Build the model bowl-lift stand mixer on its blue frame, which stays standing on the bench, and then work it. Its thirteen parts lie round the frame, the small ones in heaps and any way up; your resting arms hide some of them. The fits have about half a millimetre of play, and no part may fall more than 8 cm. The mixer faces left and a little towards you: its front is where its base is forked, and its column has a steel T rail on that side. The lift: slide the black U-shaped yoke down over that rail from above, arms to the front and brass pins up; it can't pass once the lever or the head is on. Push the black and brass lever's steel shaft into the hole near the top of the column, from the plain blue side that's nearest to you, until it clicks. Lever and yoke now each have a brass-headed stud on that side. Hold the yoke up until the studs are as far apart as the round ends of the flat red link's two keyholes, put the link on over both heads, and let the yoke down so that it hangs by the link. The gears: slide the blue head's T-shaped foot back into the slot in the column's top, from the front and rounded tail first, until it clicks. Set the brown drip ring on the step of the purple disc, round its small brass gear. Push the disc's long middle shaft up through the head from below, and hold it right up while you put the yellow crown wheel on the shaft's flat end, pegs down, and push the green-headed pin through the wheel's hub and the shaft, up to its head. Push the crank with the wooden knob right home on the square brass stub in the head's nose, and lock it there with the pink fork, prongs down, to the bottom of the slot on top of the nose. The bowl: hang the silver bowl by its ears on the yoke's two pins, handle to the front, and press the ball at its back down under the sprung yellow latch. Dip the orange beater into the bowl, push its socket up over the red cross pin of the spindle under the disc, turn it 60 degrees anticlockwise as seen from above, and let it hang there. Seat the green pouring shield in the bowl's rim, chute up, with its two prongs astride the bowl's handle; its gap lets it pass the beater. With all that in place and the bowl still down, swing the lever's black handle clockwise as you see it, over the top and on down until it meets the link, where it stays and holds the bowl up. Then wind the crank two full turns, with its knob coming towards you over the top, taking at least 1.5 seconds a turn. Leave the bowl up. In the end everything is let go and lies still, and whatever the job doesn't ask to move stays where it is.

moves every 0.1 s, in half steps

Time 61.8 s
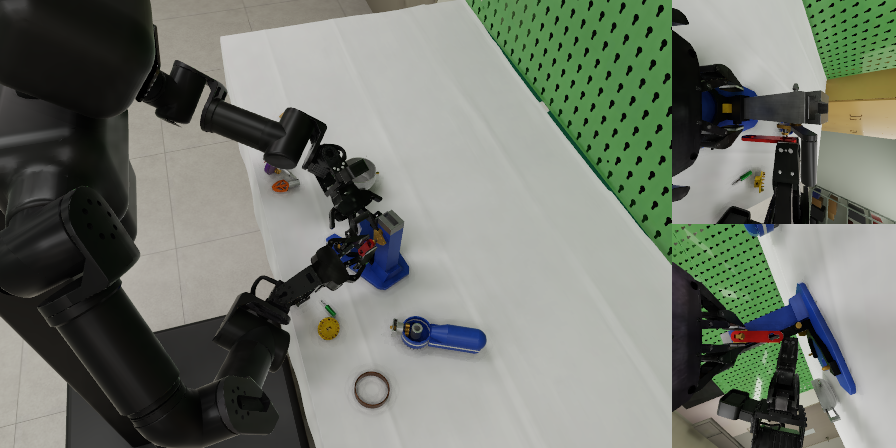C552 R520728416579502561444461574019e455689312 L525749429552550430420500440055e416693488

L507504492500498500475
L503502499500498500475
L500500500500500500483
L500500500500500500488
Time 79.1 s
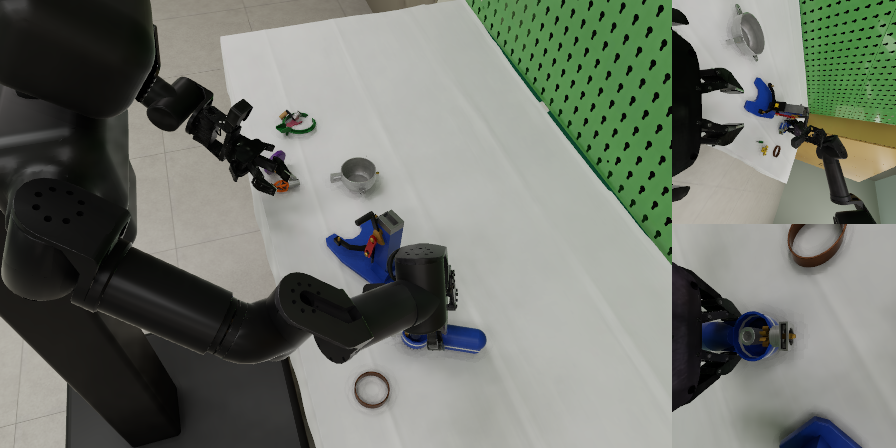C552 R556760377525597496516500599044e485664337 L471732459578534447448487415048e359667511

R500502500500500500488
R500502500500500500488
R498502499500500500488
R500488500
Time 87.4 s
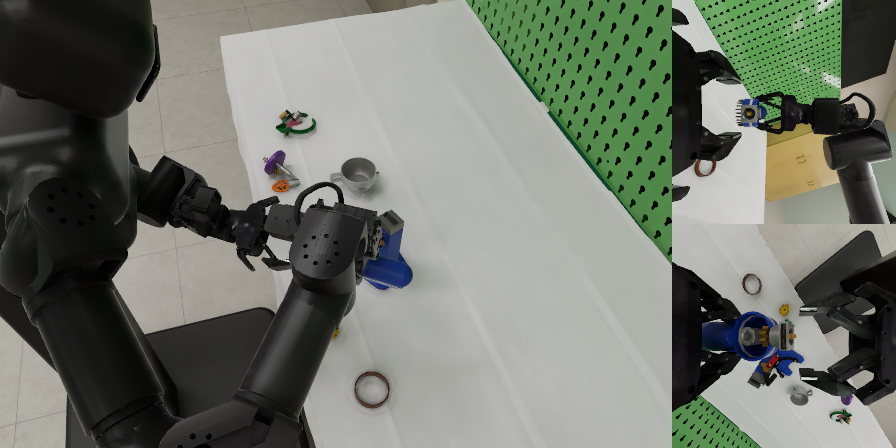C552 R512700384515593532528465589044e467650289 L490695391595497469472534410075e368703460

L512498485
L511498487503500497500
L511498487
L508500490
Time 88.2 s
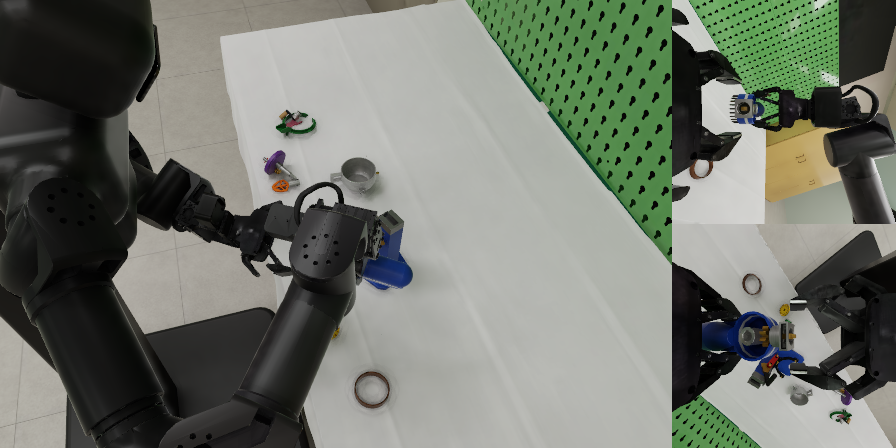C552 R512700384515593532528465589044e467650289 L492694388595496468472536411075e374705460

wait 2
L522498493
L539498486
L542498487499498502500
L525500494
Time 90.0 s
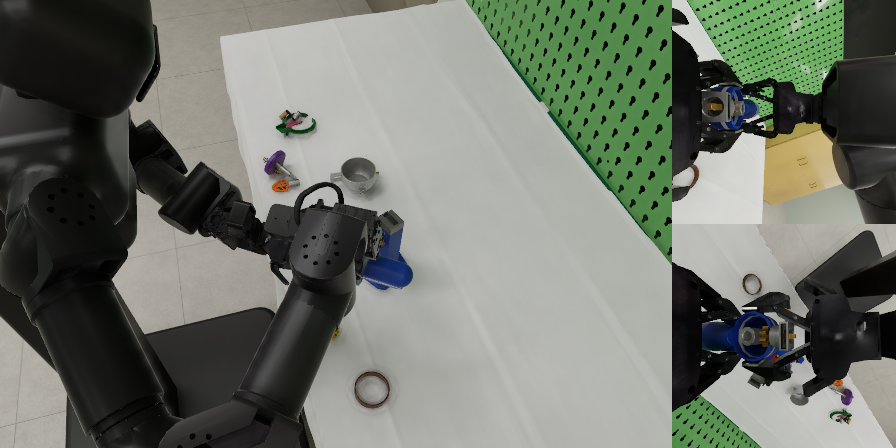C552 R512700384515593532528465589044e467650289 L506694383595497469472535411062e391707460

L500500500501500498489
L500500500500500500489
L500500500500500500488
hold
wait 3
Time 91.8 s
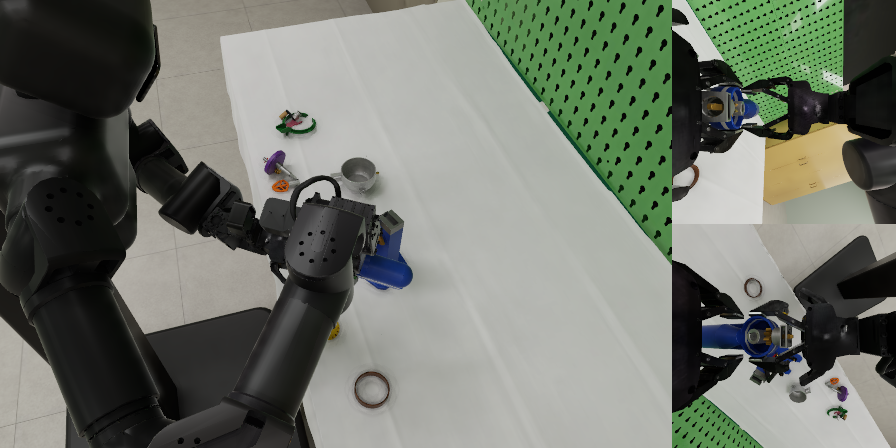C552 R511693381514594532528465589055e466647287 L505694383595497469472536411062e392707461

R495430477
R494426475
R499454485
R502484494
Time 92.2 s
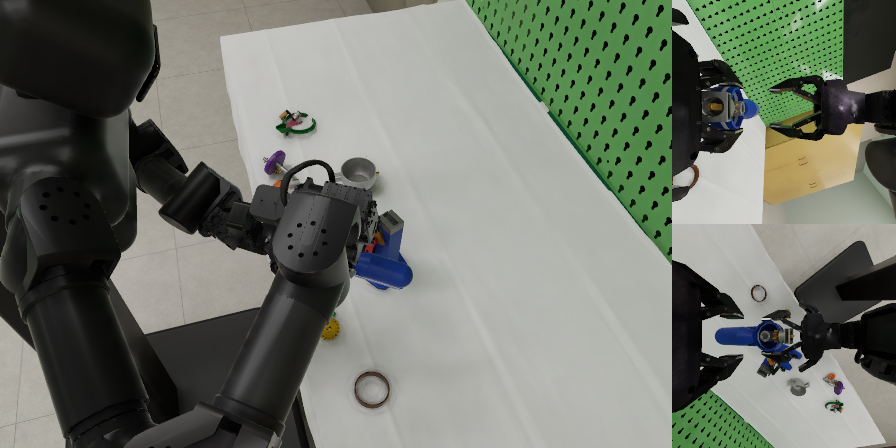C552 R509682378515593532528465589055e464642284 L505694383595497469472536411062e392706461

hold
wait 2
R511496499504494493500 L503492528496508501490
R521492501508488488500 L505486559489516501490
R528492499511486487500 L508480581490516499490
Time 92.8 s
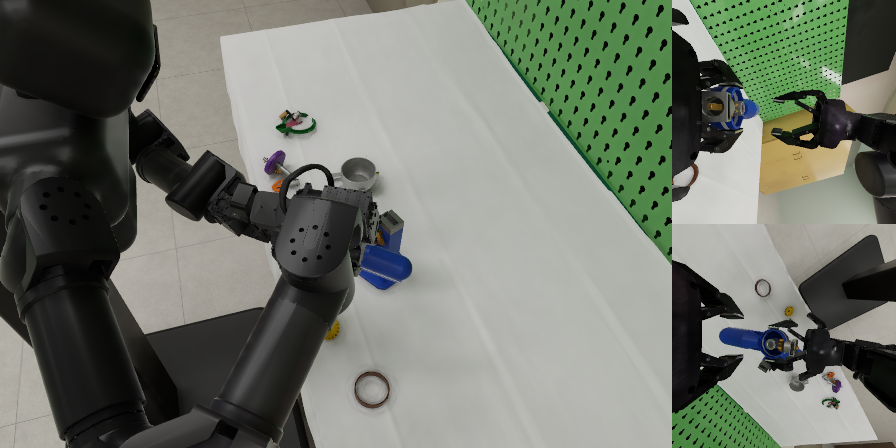C552 R512681379518591538519459589055e463642283 L506692390592496461464530412062e391705468

R520496498507490492500 L505488554494508500490
R520498496506492494500 L503490552494508500490
R523494501510488489500 L501486558489518501490e491480563
R526494498509486486500 L509484579492516499490e492474571
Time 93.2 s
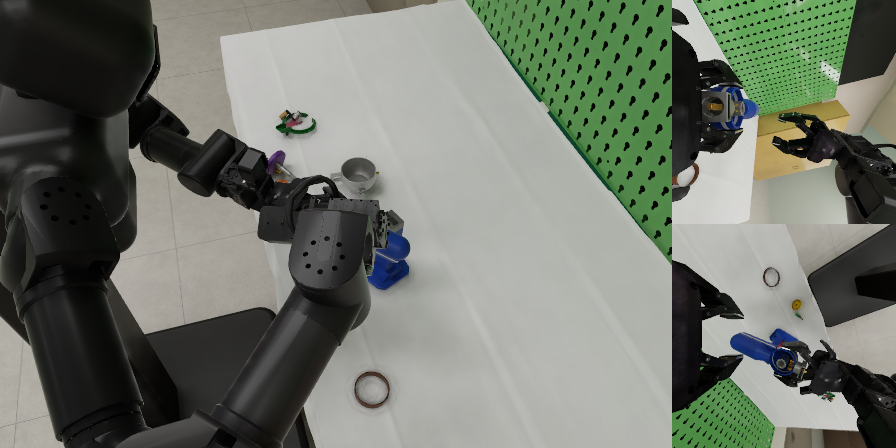C552 R516680379521587545508452588055e462641283 L507690401588493452455523414062e389702479

R518498496505492491500 L506488555496508499490
R520496498507492492500 L505494553494510500490
R523494500510486489500 L503496560489518501490
R528494499511486487500 L510502582491516501490
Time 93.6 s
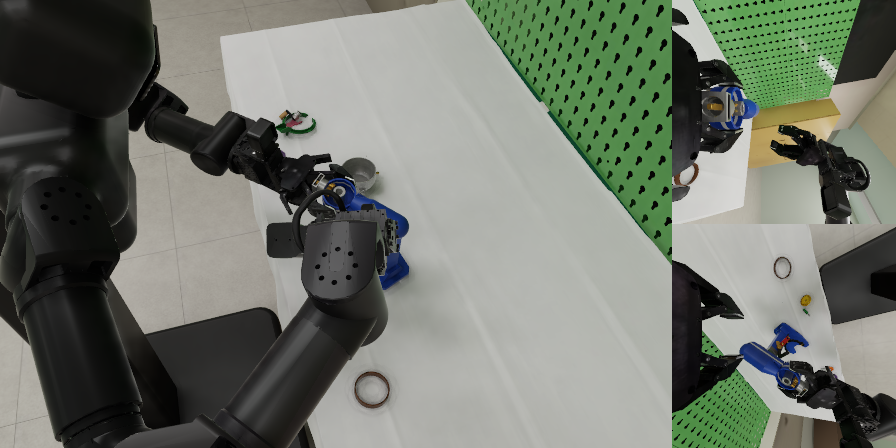C552 R519679379522583552497448585055e462641282 L507687411583489445447518417062e388698487

R518498498506492494500 L506506551496508501490
R517498500506492494500 L505512548496508501490
R522494503510486489500 L501518558491516501490
R527492501511484487500 L509524577491516501490
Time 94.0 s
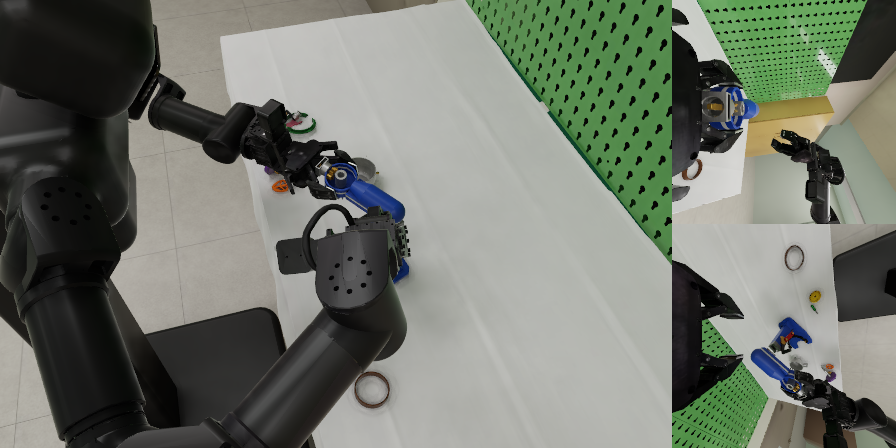C552 R523677379523577560484442580055e463642283 L508689424576485436438512423062e387695493

R518496498507492492500 L507516549495508502490
R518494498505492491500 L507518547496508501490
R521494501508488488500 L503526554491516501490
R527492501511486487500 L511536572491514501490
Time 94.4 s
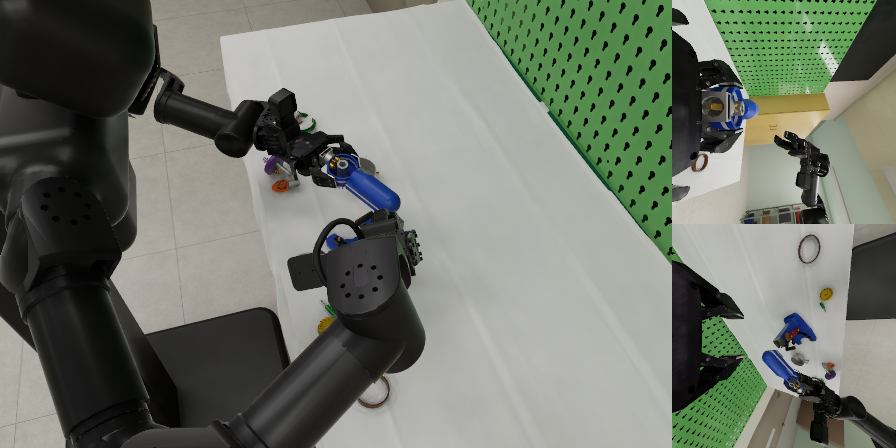C552 R527676380524572565475440576055e464642284 L508693432570482431431507428062e388693495

R519494500507490492500 L509522548496508501490
R519494500507492492500 L509522548496508501490
R523490501511486487500 L504524556489514501490
R527490501511484487500 L510534569489514502490
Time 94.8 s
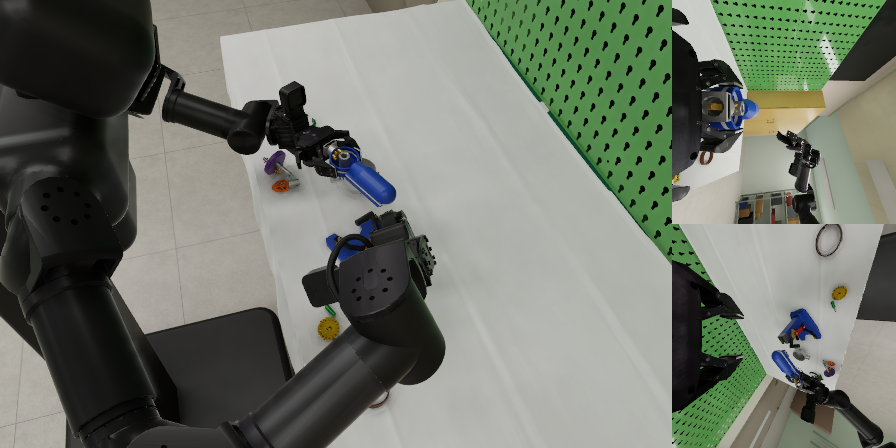C552 R531675380522564573461437567055e466643286 L509699445562478425424502436062e392694495

R517494500506492494500 L509520541496508501490
R523490501510488489500 L511526523498504499490
R533488503515480482500 L507538517494508500490
R538490500515480482500 L510548501495504502490
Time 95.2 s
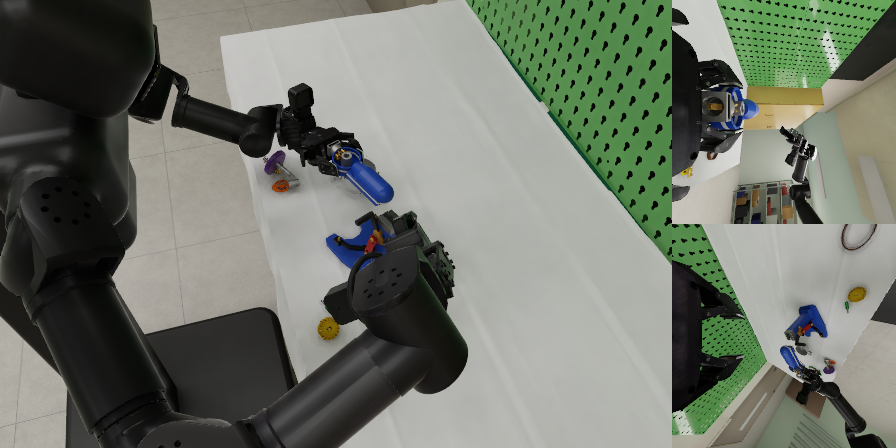C552 R536673380518556581447436556055e469645289 L510706450559476423421500439062e398695492

R534488501514480484500 L510542484
R525490500511486487500 L505528480
R521502501512486485500 L501512490
R518512502515480482500 L501502498
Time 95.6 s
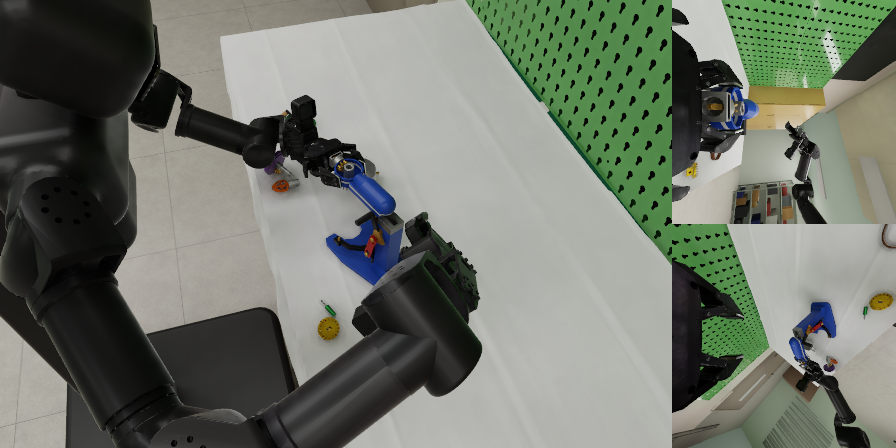C552 R541671381514547587434438544055e471646291 L511711447559475423420500439062e400697488

R511516499508488490500e501520509
R504520499504494495500
R500516500506492494500
R500522500504492493500
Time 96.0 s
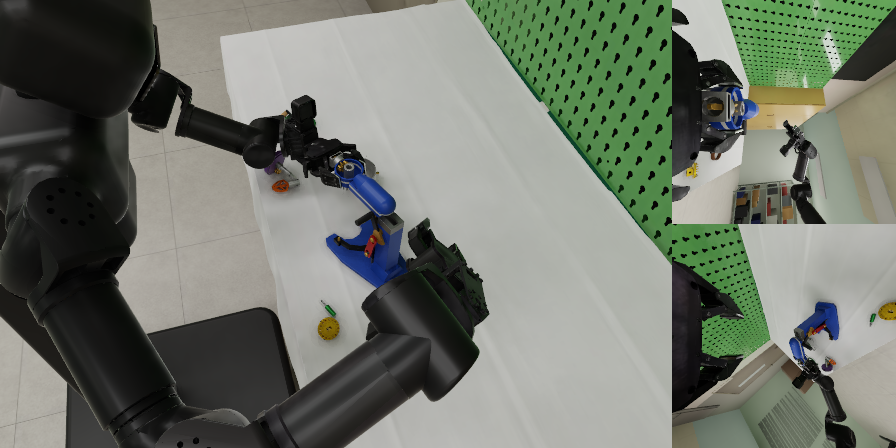C552 R542674381510540591426442533055e470650292 L511711447559475423420500439062e401697488

R498522499504492495500
R498520499504492495500
R498520499504494495500
R498518499
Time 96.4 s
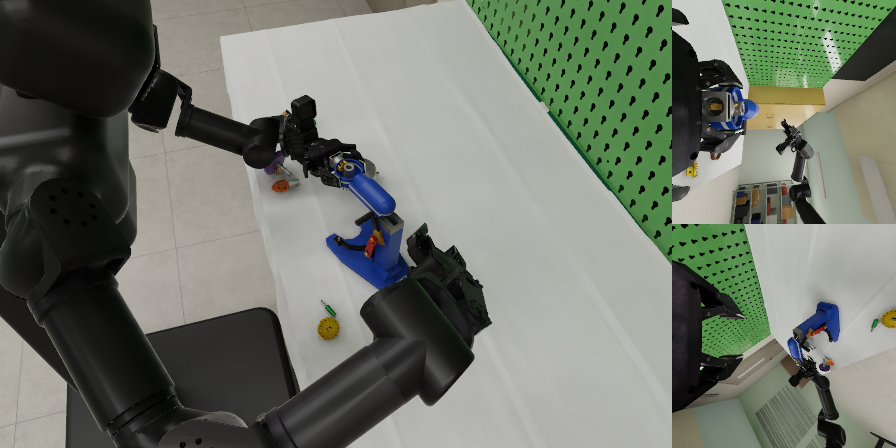C552 R542677381507537593422444528055e470651292 L511711447559475423420500440062e401697488

R498512499
R500506500
R501504498
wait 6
R496510507510504514460
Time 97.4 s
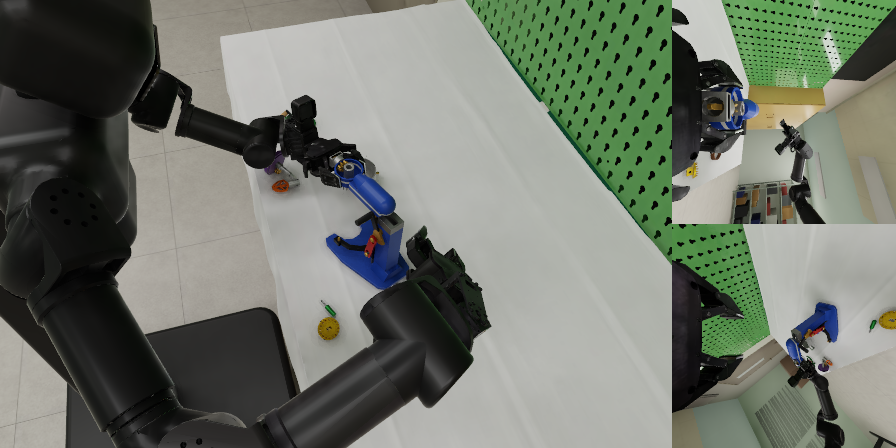C552 R542678381506536593423442527049e470652292 L511711447559475423420500440062e401697488

R494518513518508527460
R495526513519512532460
R495524513519512532476
R494524513519512532490
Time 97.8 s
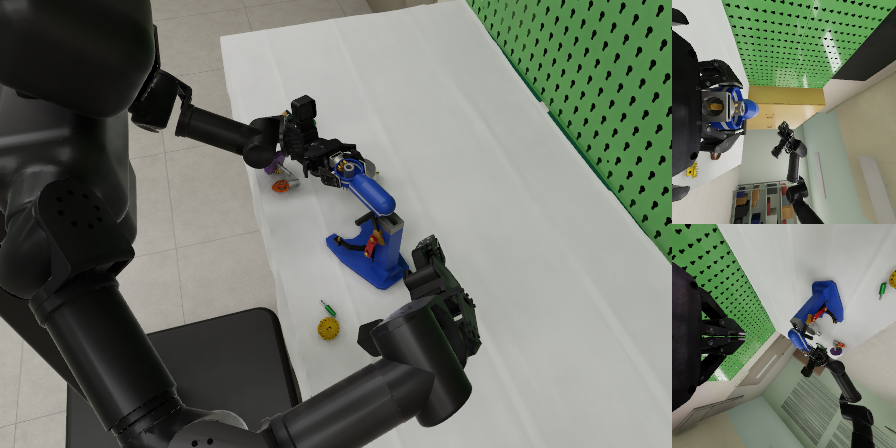C552 R541682384507524597440423523000e469657294 L511711447559475423420500440062e401697488

R494526513519512532500
R494526513521512532500
R493526514521512532500
R494524513519512532500
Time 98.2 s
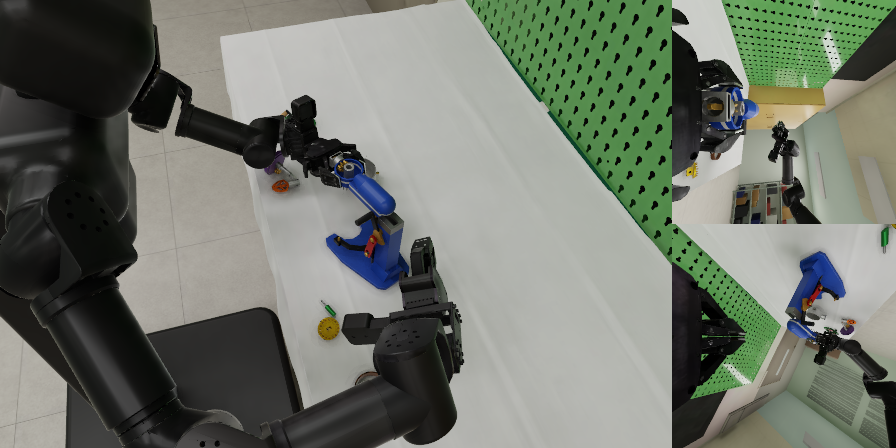C552 R539687387511511599462409515000e467663296 L511711447559475423420500440062e401697488

R494524513519512532500
R494524513519512532500
R494526513519510532500
R494526513521512532500
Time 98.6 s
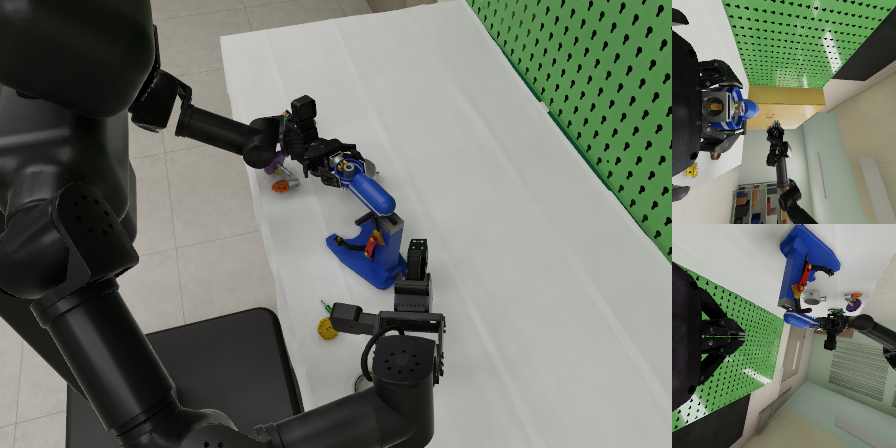C552 R538691390518501598484401504000e464669298 L511711447559475423420500440062e401697488

R495526513521512532500
R491528514519510532500
R494526513519512532500
R493526514519512532500
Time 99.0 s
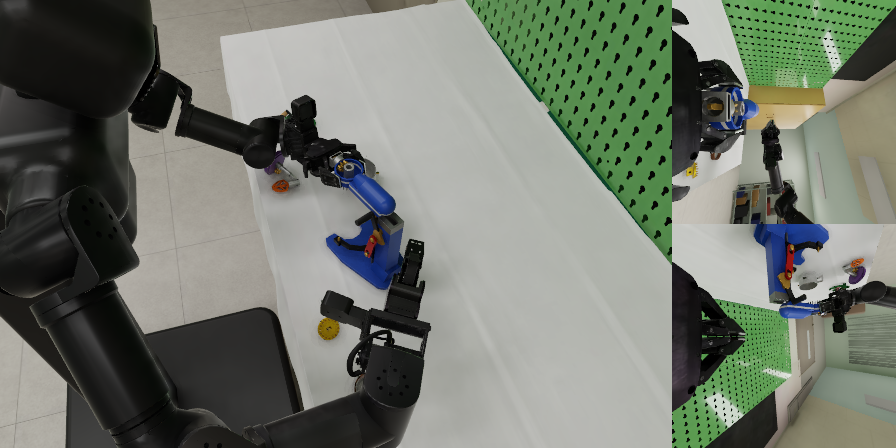C552 R538696393528492596507401490000e460676300 L511711447559475423420500440062e401697488

R491526514519510532500
R491524514521510532500
R491526514519512532500
R488528517519512532500
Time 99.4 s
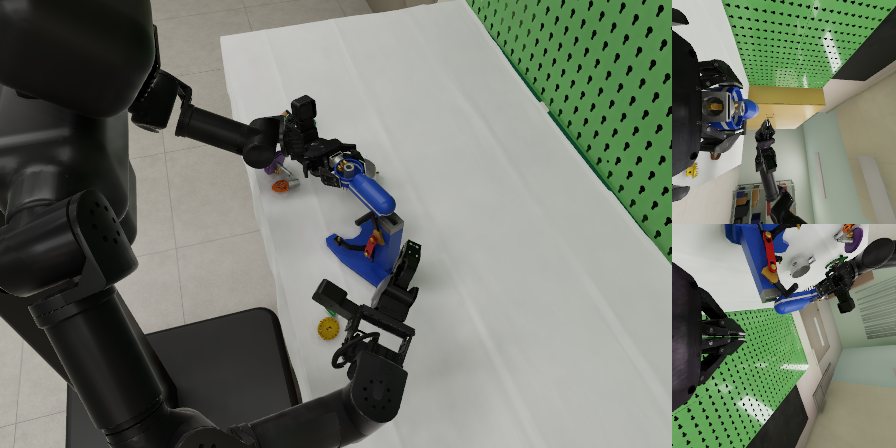C552 R537700395539486591528408474000e455682302 L511711447559475423420500440062e401697488

R488526517521510532500
R488526515521510532500
R490526516519510532500
R488526517519510532500
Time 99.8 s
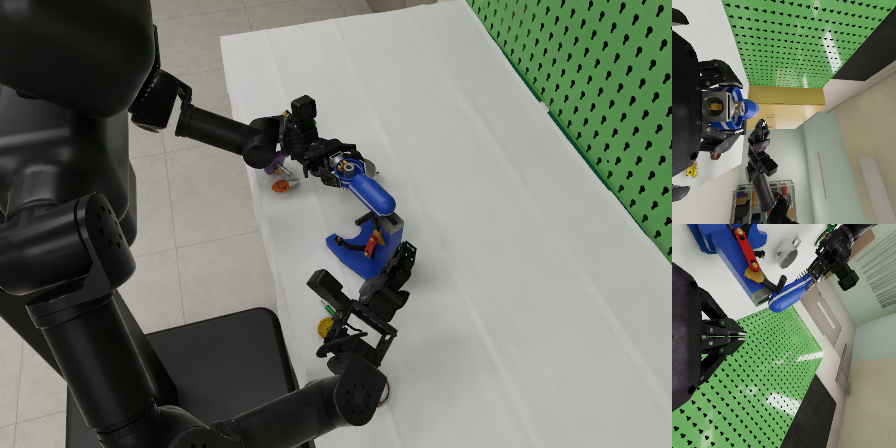C552 R536705398550484585545421458000e449687304 L511711447559475423420500440062e401697488

R488524517521510532500
R488526517521510532500
R488526517519510530500
R488524517519510530500
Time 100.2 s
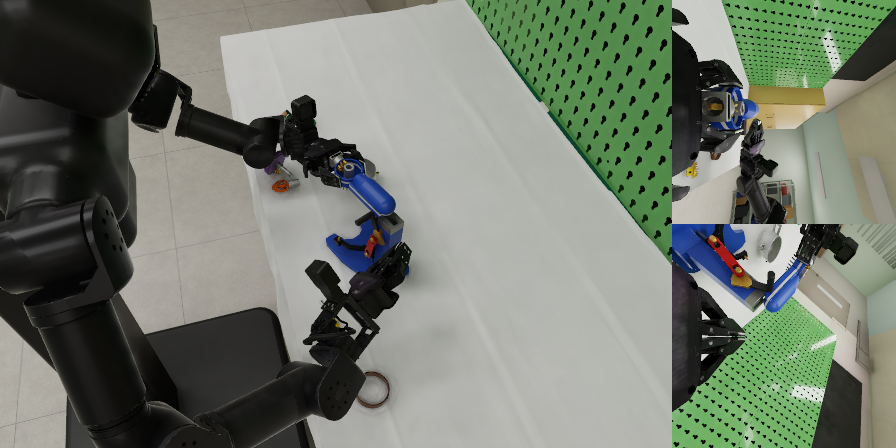C552 R535710401561484578557440444000e443692307 L511711447559475423420500440062e401697488

R488524517521510532500
R488524517521510532500
R488524517521510532500
R490522516521510532500
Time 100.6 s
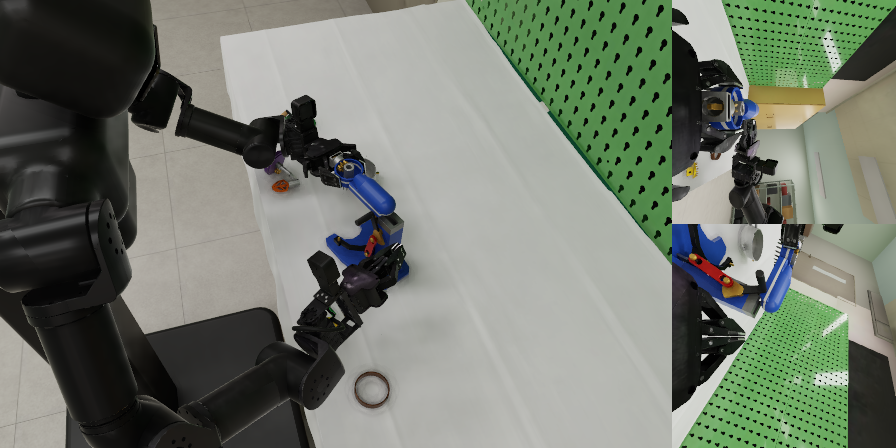C552 R533715404570489571563464432000e437695310 L511711447559475423420500440062e401697488

R490522516521510531500
R490520516519512530500e464520526
R492522516519512532500e464518526
R497516516520510528500
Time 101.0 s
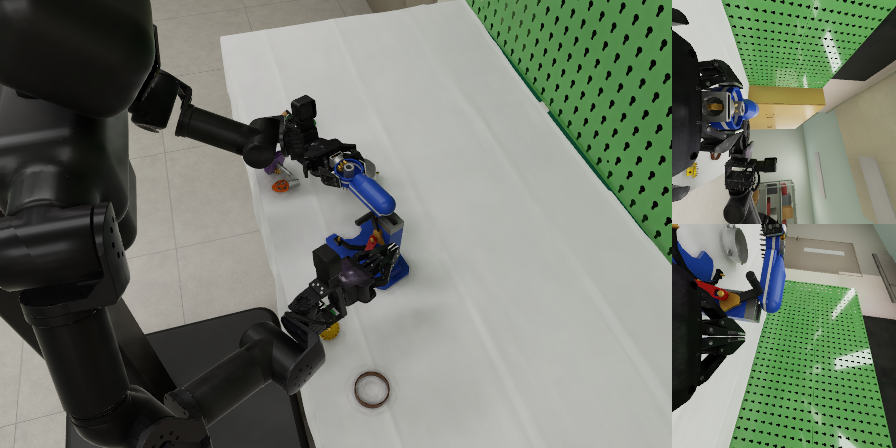C552 R532720407577496564563485424000e431699314 L511711447559475423420500440062e401697488

R505514516518510523500
R517508518510506514500
R523500520506502508500
R524496517
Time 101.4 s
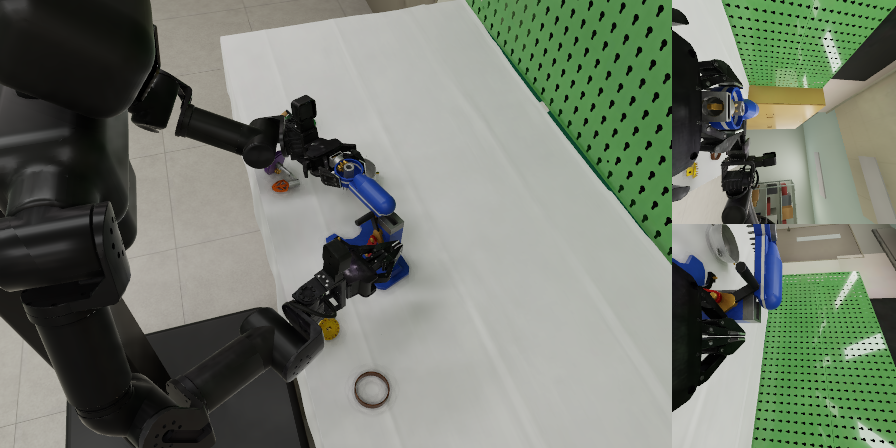C552 R534723410580501561561499420000e431701320 L511711447559475423420500440062e401697488

R520494515
R519496513
R515496512
R513496511
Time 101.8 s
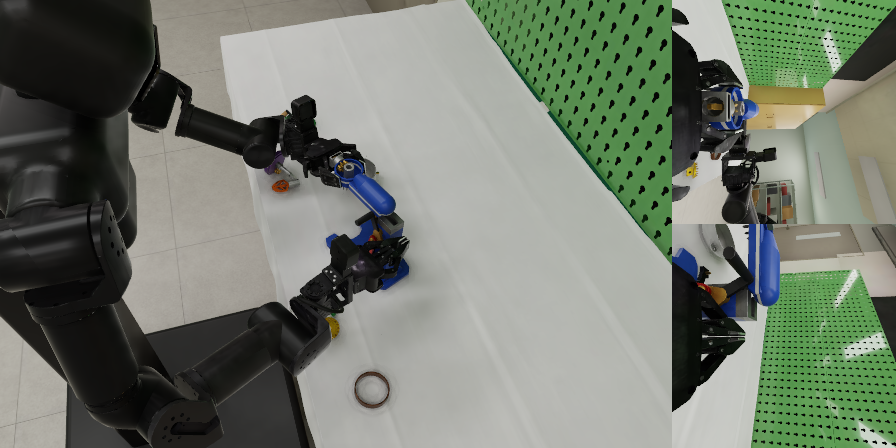C552 R538723413580501560560500420000e433701323 L511711447559475423420500440062e401697488

R513496511
R513496511
R512496508
R506496506
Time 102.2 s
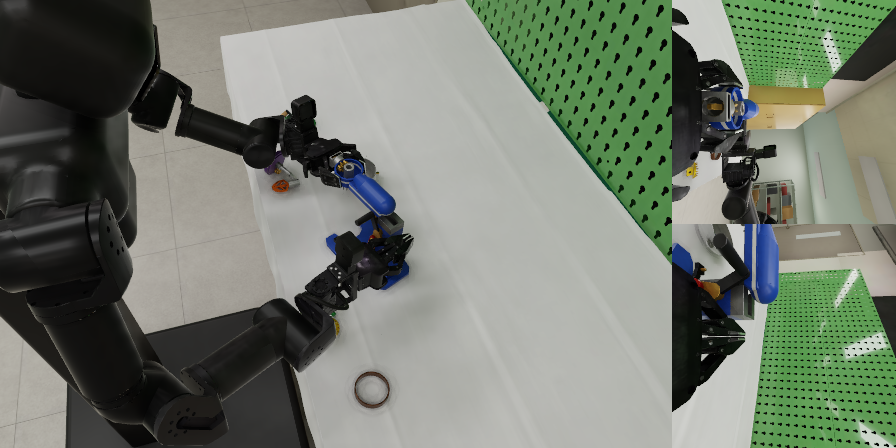C552 R540722414580501560560500420000e435701325 L511711447559475423420500440062e401697488

R503498503
hold
R502496501
R501494503
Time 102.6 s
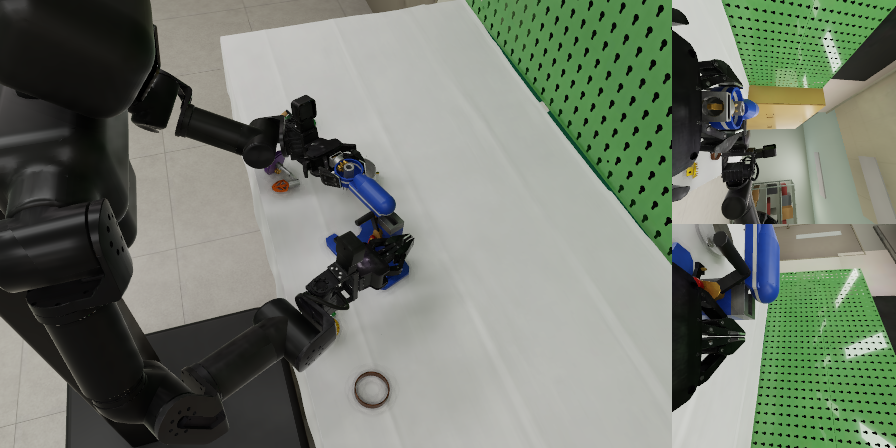C552 R540723414580501560560500420000e435701325 L511711447559475423420500440062e401697488

R501494503
R499496502
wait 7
L499498497
L497498497
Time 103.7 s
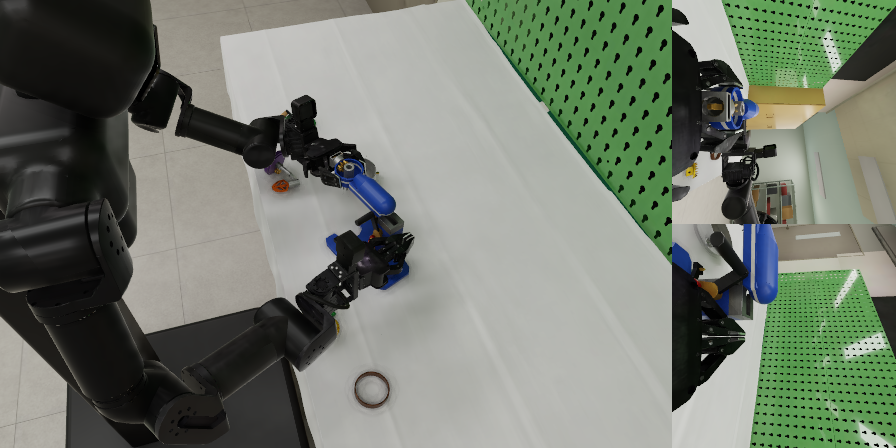C552 R540722415580500560560500420000e435701325 L511711447559475423420500440062e401697488

L497498497
hold
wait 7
L501500498
L503500497499500497490
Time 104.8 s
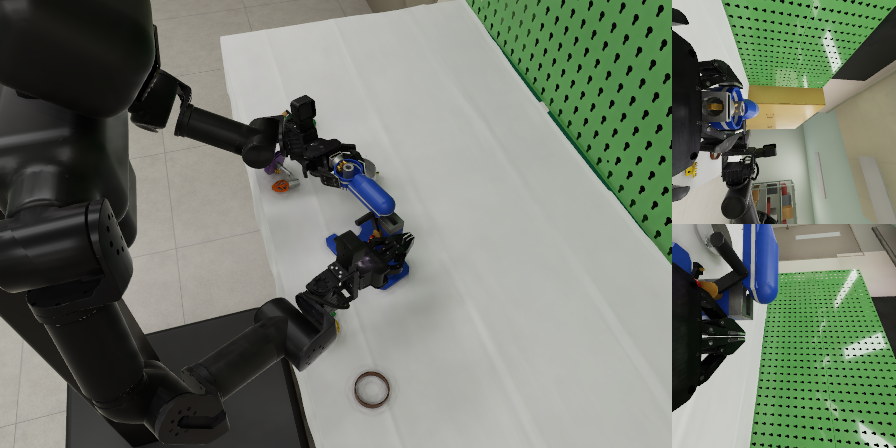C552 R540722415580500560560500420000e435701325 L511711447559475423420500440062e400697488

L506500494
L510500489
L510498489
L510498489
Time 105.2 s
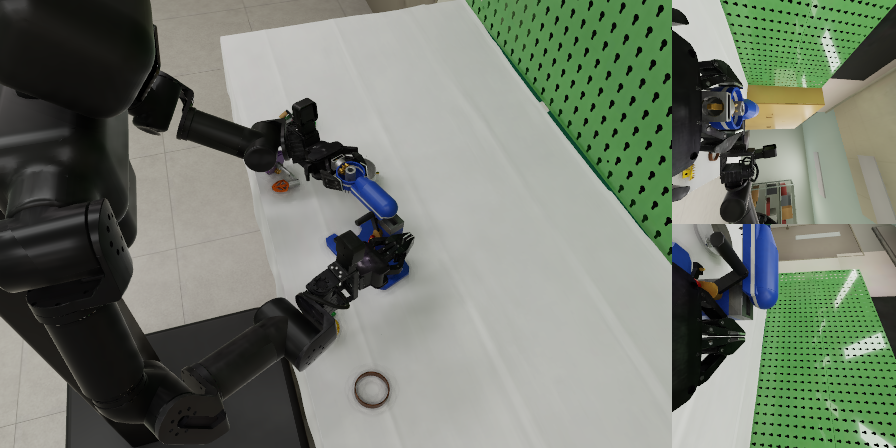C552 R540722415580500560560500420000e435701325 L512711445558474423420500440062e402698486

L507500492
L503500497
hold
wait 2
L507498492
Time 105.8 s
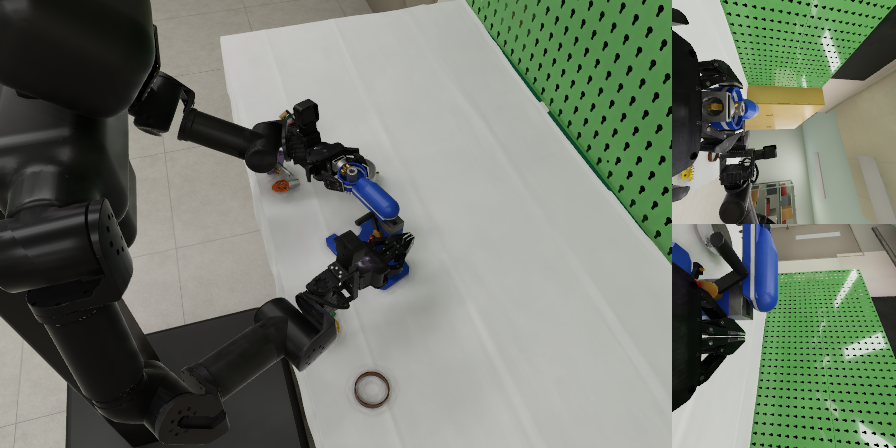C552 R540722415580500560560500420000e435701325 L513711444558474423420500439062e402698486

R497500501 L512498485
R495500502 L512498483
R495500502 L512498483
L508500488
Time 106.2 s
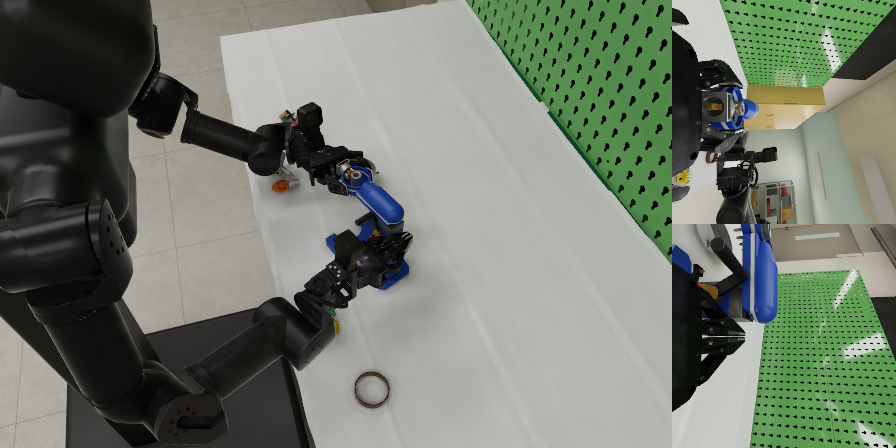C552 R540722415580500561561500420000e435701325 L515711441558474423420500439062e404699484

R497500503500502500500 L508500490
R496500505 L508498488
R496502507e510496495 L508498490
R493502508e511496493 L507498492
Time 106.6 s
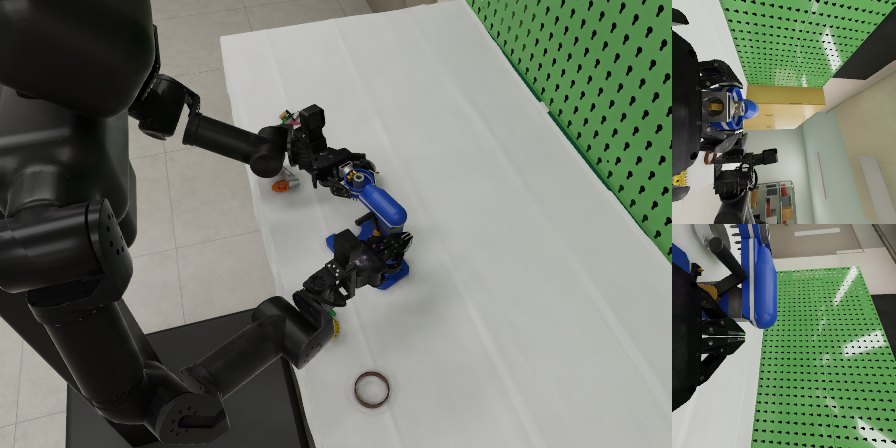C552 R539722415581500559559500419000e435701325 L517711440558474423420500440062e405699483

R492500512 L507498492
R492502512 L508498490
R492502512 L508498490
R492502512 L504498493
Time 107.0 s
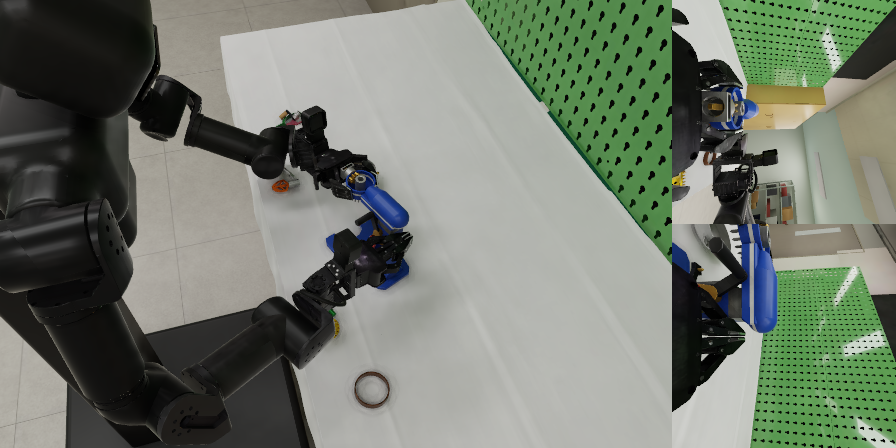C552 R539722415581500559559500419000e436701324 L517711439558474423420500440062e406699483

R492502512 L504498495
R492502512 L504498495
R492502512 L504498495
R492502512 L504498495
R492502512 L504498495
R492502512 L504498495
R492502512 L504498495
R492502512 L504498495
R492502512 L504498495
R492502512 L504498495
R492502512 L504498495
R492502512 L504498495
R497502503 L501498496
R502502494 L501500498
R479502476 L501500498500500500518
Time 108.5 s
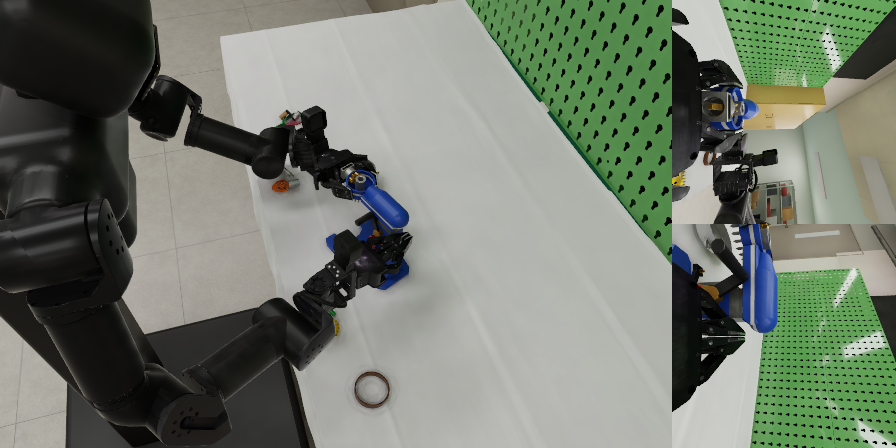C552 R539722414580500560560500420000e435701323 L517711439558474423420500440063e406699483

R457500460 L501500498499500502518
R444506453 L501500498499500502514
R444504453
R466504469 L499504502
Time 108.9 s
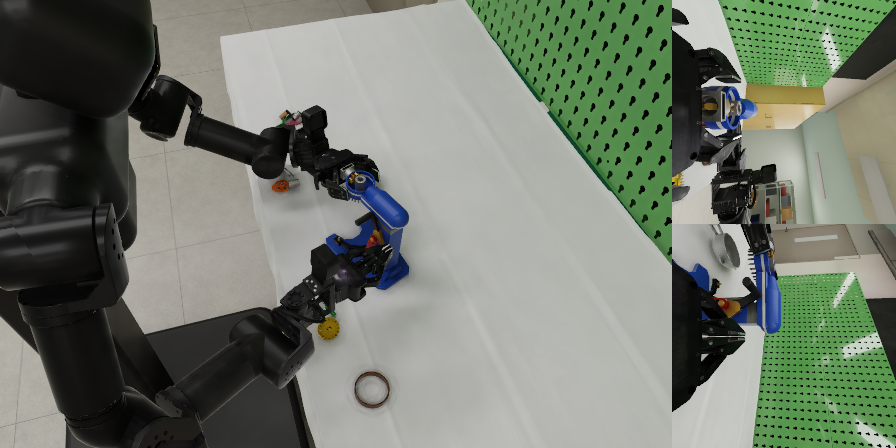C552 R528722407580500560560500420000e429699314 L518710438558474423420500440078e406699483

R489504488 L488510517
R501498496 L477514530
R503498497 L483510524
R503498497 L487510521
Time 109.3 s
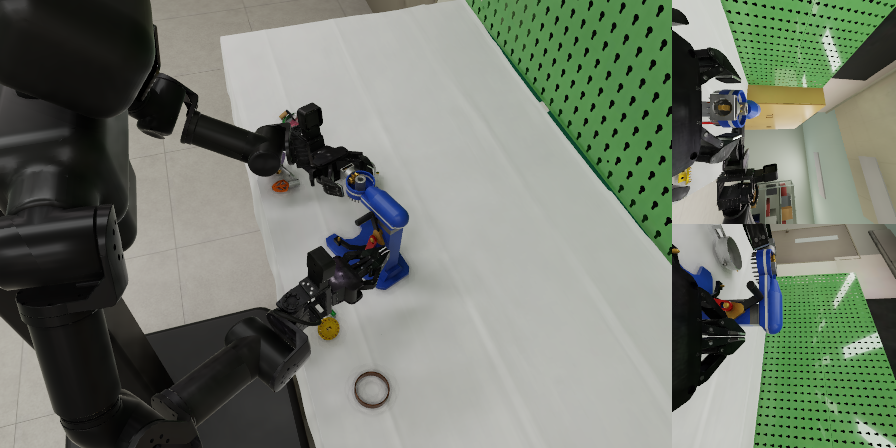C552 R527722406580500560560500420000e428699313 L515712442558474423420500440078e404699484

R504500495 L482508521
R503500497 L483510524
L485508518
L488508515
